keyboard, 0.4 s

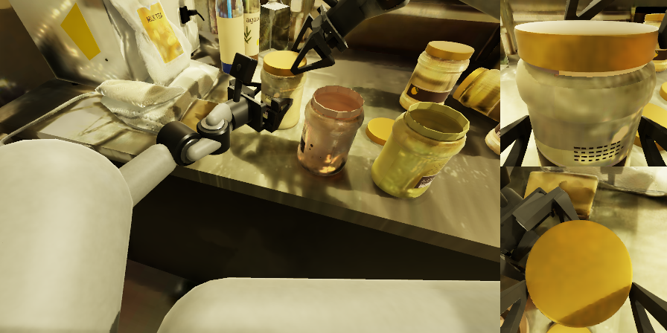R 96 222 513, -68 73 8, 12 0 99, 87. L 51 296 496, 73 3 68, 68 -1 -73, 89. Base. Camera 377, 0 73 68, 100 0 0

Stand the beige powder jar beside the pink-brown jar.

R> a1 w6 q15 x19 L> a4 w4 e14 x21
